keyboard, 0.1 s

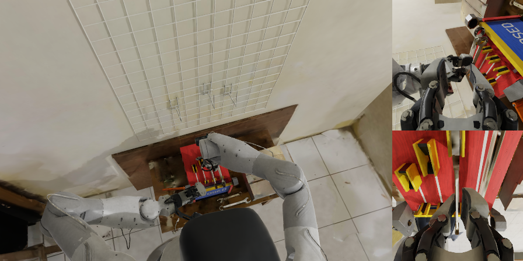R 61 1293 396, 0 100 0, 97 0 25, 6. L 17 1206 267, 84 35 42, -28 93 -21, 33. Camera 1481, -1 91 41, 100 1 0

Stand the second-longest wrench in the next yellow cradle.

R> f3 x6 L> x1
